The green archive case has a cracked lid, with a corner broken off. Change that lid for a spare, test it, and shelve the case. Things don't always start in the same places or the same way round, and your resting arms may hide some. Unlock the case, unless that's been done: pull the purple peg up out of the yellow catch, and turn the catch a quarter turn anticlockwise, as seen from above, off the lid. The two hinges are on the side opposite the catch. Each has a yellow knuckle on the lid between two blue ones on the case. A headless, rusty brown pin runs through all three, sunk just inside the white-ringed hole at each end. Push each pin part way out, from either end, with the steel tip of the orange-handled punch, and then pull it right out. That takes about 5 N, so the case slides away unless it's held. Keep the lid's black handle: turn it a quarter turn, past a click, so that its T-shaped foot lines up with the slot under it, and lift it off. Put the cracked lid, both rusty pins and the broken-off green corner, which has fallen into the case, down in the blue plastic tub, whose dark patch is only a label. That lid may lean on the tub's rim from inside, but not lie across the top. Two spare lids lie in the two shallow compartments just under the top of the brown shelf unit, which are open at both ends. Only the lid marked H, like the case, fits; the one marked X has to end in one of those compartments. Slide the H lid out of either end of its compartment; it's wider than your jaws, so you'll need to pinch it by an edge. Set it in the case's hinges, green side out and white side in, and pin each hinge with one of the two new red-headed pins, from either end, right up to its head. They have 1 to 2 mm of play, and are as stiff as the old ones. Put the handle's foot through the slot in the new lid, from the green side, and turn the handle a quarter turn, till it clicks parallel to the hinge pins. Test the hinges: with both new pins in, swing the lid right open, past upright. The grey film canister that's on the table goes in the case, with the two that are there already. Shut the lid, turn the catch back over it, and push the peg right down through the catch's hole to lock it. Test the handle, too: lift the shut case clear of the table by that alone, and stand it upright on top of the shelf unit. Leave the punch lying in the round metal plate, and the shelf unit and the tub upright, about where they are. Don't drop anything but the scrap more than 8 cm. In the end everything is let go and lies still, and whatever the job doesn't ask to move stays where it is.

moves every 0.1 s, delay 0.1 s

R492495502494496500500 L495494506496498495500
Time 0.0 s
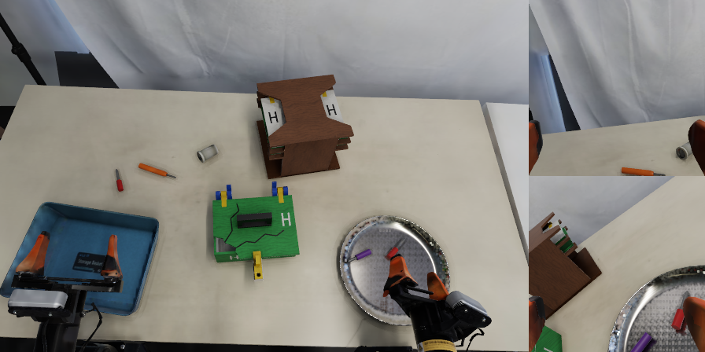C563 R576676292508531595581554476100 L424655301504488599599514498100

R484489504487493500500 L490488511491496489500
R476483508482489500500 L485482518487493484500
R470481511480487499500 L482480522486491480500
R466484513479486498500 L482483526486490479500
R464487514478486497500 L482486529486489479500
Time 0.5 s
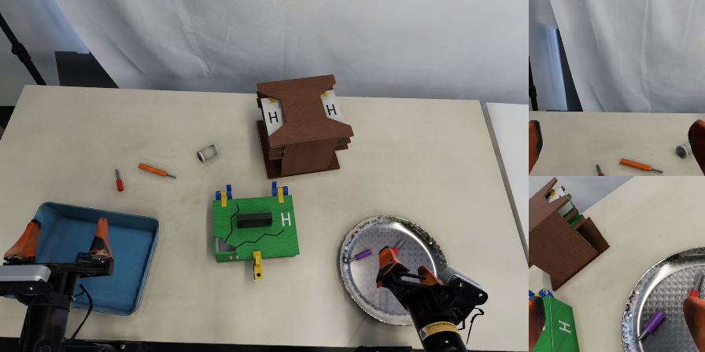C563 R569671295496549587583550475100 L420650306496503600600500504100

R462491515479487496500 L483490531486489479500
R461494515479488495500 L484492533486488480500
R473497511486492495500 L489495523490491486500
R472499509487492495500 L491499523490491487500
R467502509485491495500 L493502527489492487500
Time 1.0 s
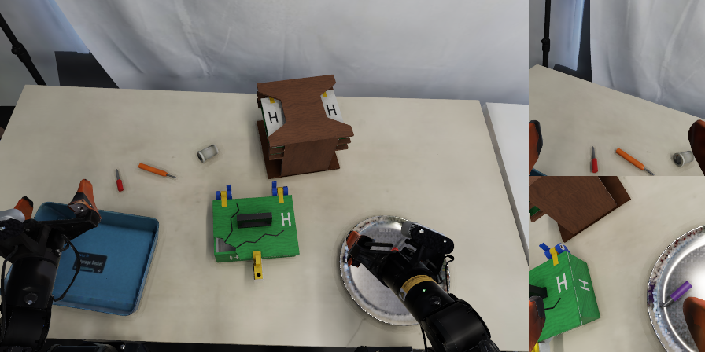C563 R554668301485571569589540478100 L414646318485524596595478521100

R470502509487492496500 L494502525491493489500
R467504508487491496460 L496504526491493489460
R463507506486490495460 L497507527490492487460
R465507506487490494460 L498508526490493488460
R463510504487490494464 L500511526490493487470
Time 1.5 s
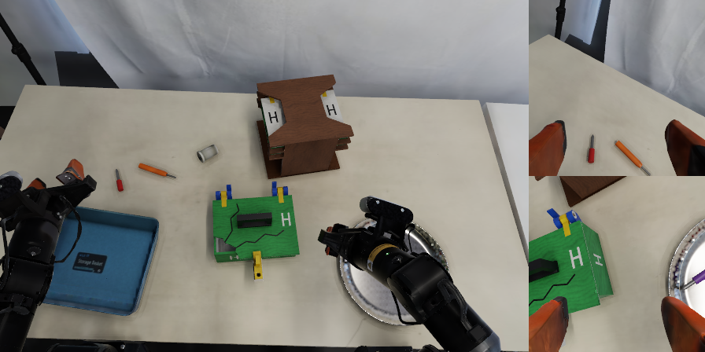C563 R541670305482584551593531481061 L412648328479541589588469535060

R462513502487490493476 L501514527489493487483
R462513501487490494490 L501514527489493488494
R462516498487490493500 L502516527489493488500
R461517496487490493500 L503518526489493488500
R460519495487490493500 L504519527489493488500
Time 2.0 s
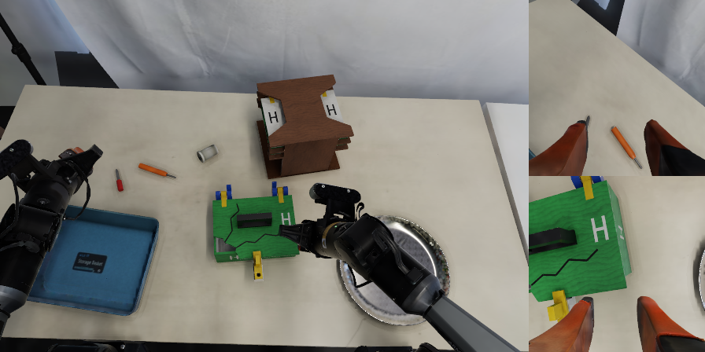C563 R525676307484593532597520489031 L413654338479558578579463549036

R473513496491493495500 L503514518493495492500
R475515494492493495500 L504515517493495492500
R472518491491492494500 L505518519492494491500
R466522490489491493500 L506522523490493489500
R473518491491492494500 L506518518492495491500
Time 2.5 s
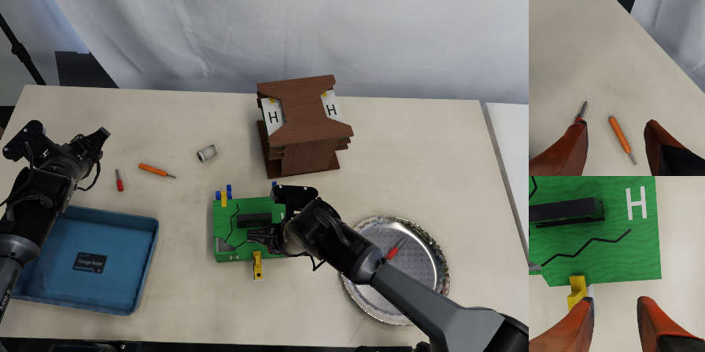C563 R513683306489598518599512497031 L414662347480570568571462560036

R475518489492493494500 L508522519490494491500
R474520487491492494500 L509527522489493490500
R476520488492493494500 L509528522489493490500
R484513490494495496500 L512532520488493489500
R493505494497497498500 L514534520488493489500
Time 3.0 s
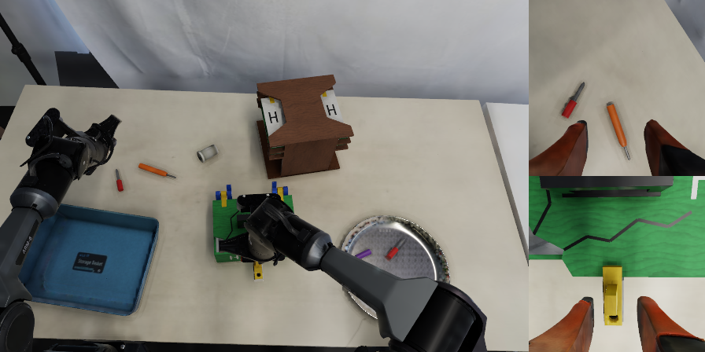C563 R501692302495600506600505506031 L417672354483582555561464571036

R498500496 L514533519488493489500
L515535518488493489500
L516537517487493489500
L516537515487493489500
L517538513487494489500
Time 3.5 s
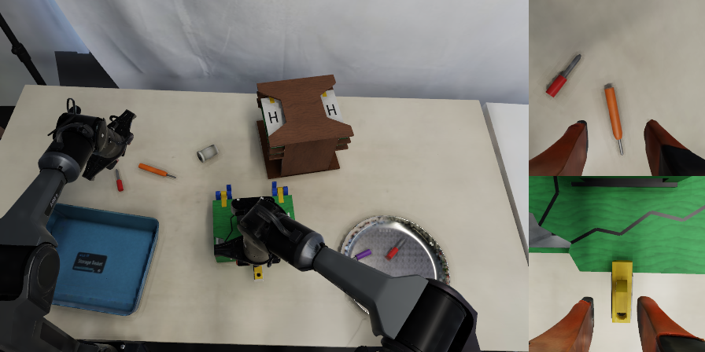C563 R500692301495600504600504507031 L422686362491592538549471582036

L518537511488494490500
L516534510489494491500
L514527507491495493500
L512522505493496494500
L511518504494497495500
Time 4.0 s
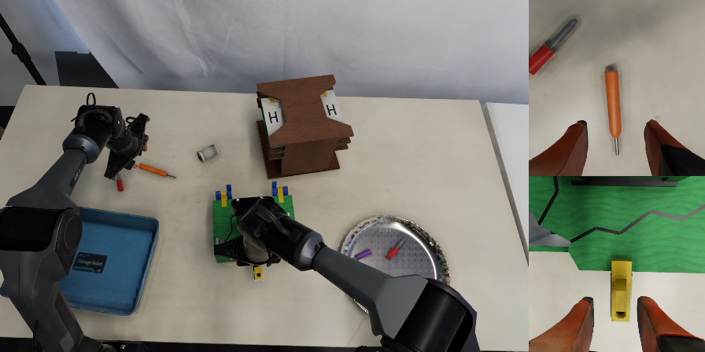C563 R500692301496600504600504508031 L427700365498597523540480590036

L510515504495497496500
L509513503495498496500
L508511502496498497500
L507510501497498497500
L507510501497498497500
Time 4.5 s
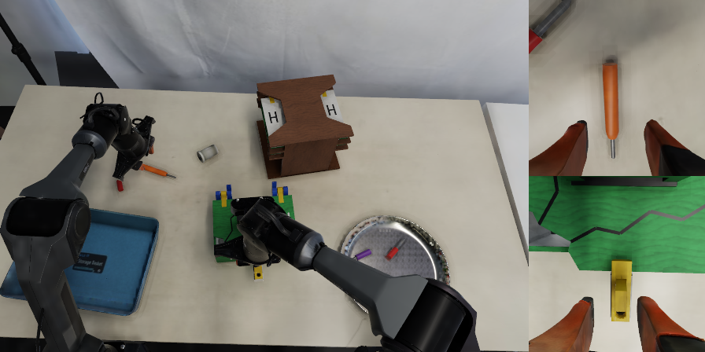C563 R500692301496600504600504508031 L429705367502599517537484592036

L507509502497498497500
L507508502497498497500
L505505501498499498500
L504503500
L504502500
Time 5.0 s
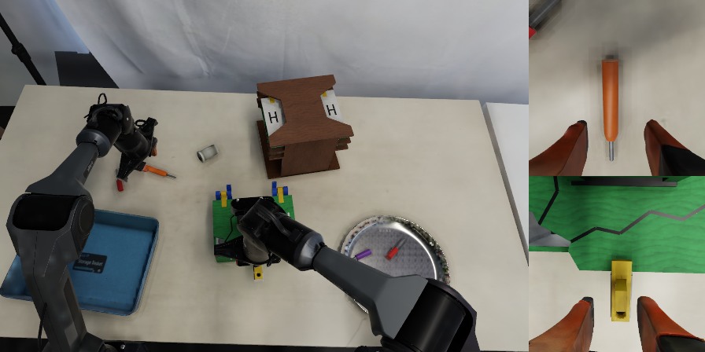C563 R500692301496600504600504508031 L430708367504599514535486593036

L503501500
L503501500
L503502500
L503501500
L502501500
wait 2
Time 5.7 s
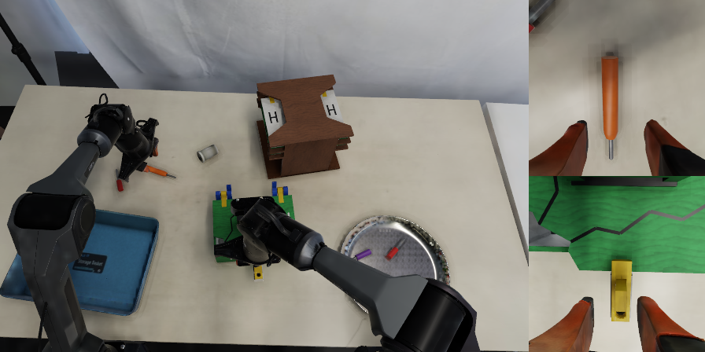C563 R500692301496600504600504508031 L431709367504599513535486593036

hold
R502509500498500498500 L502510500
R503517499497500496500 L503520500
R503521499497500495500 L504527500
R502521499497500496500 L503530500
R502514499 L501526500
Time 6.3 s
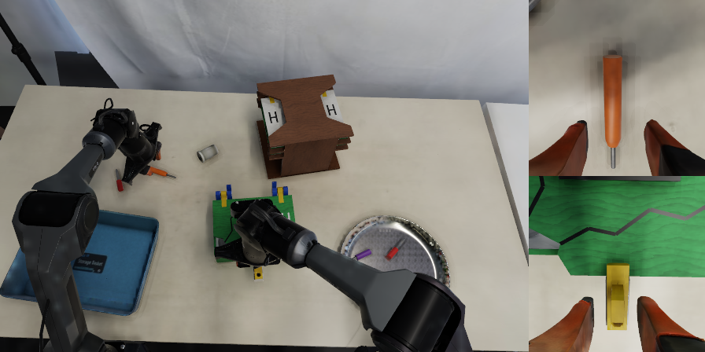C563 R501697301500600500600500508031 L432714367504599512535487593036

R501508499 L500521500
R501504499500500500493 L500515501
R501503499500500500493 L500512501
R501502500500500500486 L500508501
R501502500500500500489 L500505500
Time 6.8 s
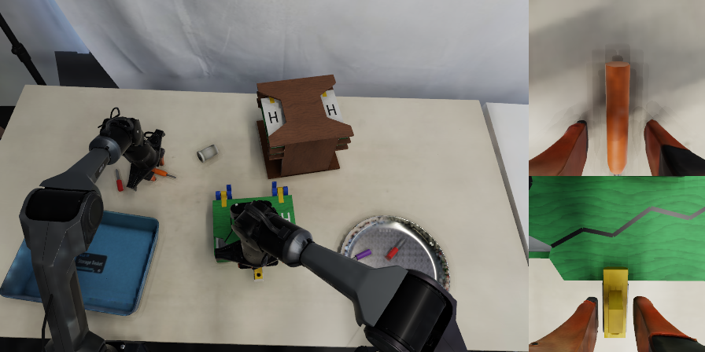C563 R501699301501600499600499508023 L432721367504599512534487593036

R501502499500500500494 L500503500
L500502500
L500503499
L500503499
R499500500500500500485 L500502499500500500493
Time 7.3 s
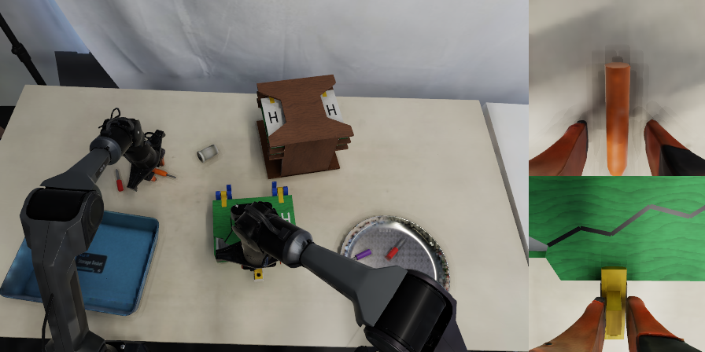C563 R501700300502600499600498508015 L433721367504599512534487593036

R500500500500500500485 L500502500500500500493
R500500501500500500491 L500502500
R501500501500500500491
R501500501500500500491
R501500501
R501500500 L500502500500500500490
R501500500 L500501500500500500490
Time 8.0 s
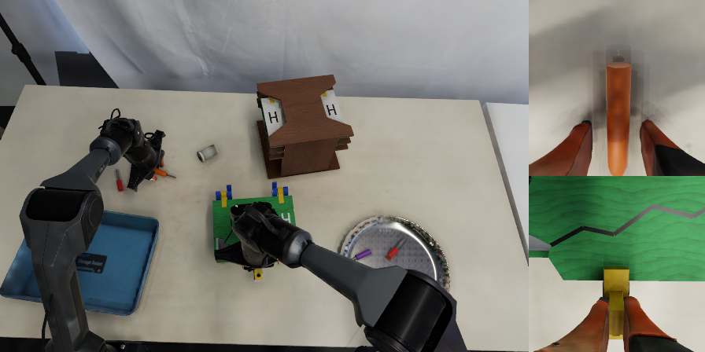C563 R501700300501600499600499508009 L433721367504599513534487593028

R501500501 L500501500500500500494
R500500501
R500500500
R500499500
R501500500500493500491 L500501500500500500480
R500500500500486500491 L500501500500500500480
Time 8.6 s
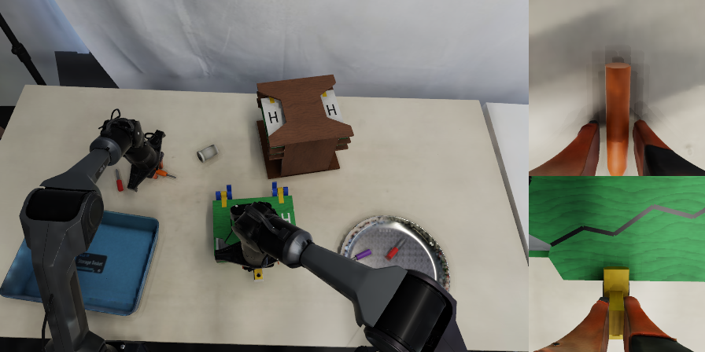C563 R501700300501600499600499509009 L433721367504599513534486593017

R500500501500480500491 L500500499500500500487
R500500500500477500491 L500500499500500500487
R500499500500478500491 L500491499500500500487
R500500500500481500491 L500484499
R500500500500485500491 L500479499
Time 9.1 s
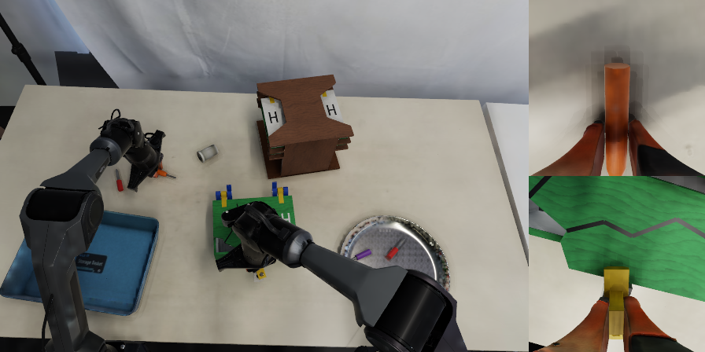C563 R501700300501600499594499535009 L433721367504599513534486593014

R500500500500489500491 L500478499
R500500500500491500491 L499474501
R500500500500492500491 L499473503
R500500500500492500491 L499473503
R500500500500492500491 L499474503
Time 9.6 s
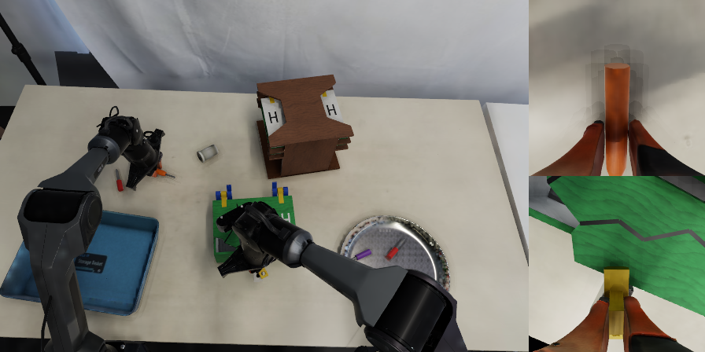C563 R501700300501600499587500549009 L433718366505599512534487593014

R501500500500492500491 L499474503
R501500500500493500491 L499474503
R500500500500494500492 L499476502
R500499500500489500491 L498479502
R500499500500483500491 L498482502
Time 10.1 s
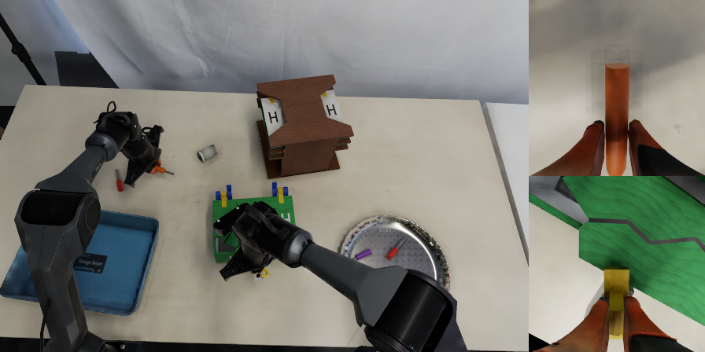C563 R501700300501600499581500558009 L433715366505599512534487593014

R500500500501478500491 L498483503
R500500500501476500491 L498483503
R500500500500475500491 L498483503
R500500500500475500491 L498487502
R500499500500475500491 L498492501
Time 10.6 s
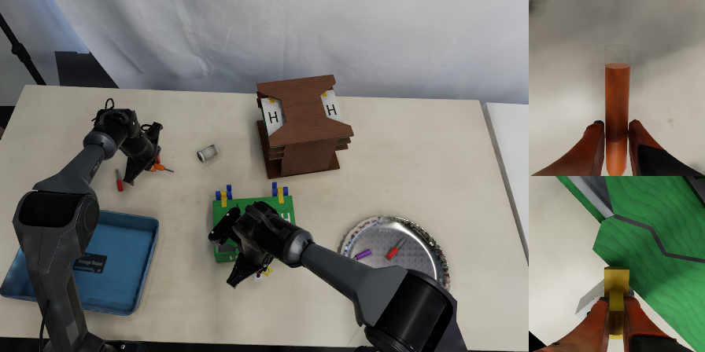C563 R501700300501600499560500580009 L433712367505599513534486593014

R500499500500475500491 L499497500
R500499500500475500491
R500499500501475500491
R500499501501475500492
R500500500500475500492
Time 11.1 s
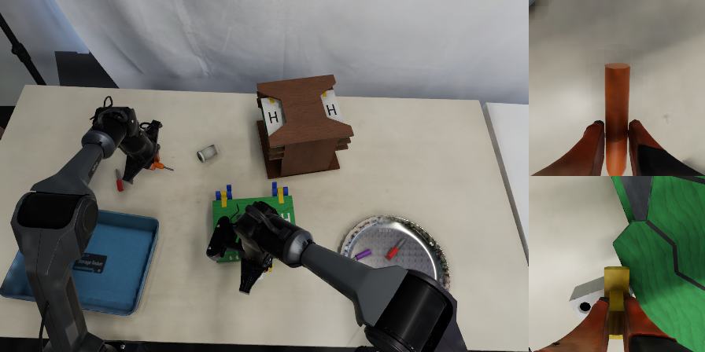C563 R501700300501600499529501596009 L433711367505599513534486593014

R500500500500475500492
R500500500500475500492
R500500500500478500492
R500500500500480500492
R500500500500487500492
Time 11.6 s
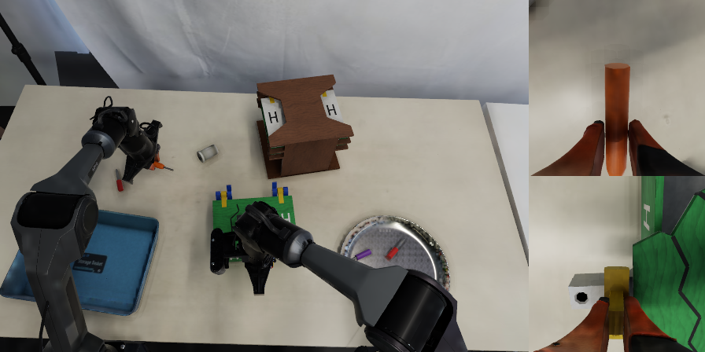C563 R501700300502600499496501600009 L433711367505599513534486593014

R500500500500494500492
R499500499500496500492
R498500498500497500492
R498500498500497500527
R498500498500497500527
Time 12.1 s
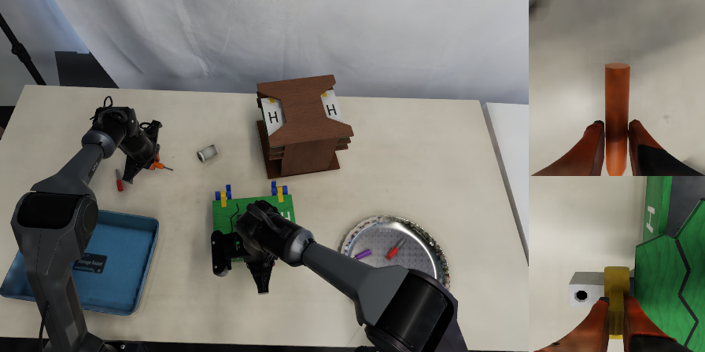C563 R501700301502600499490501599012 L433711367505599513534486593014

R498500498500498500520
hold
hold
hold
hold
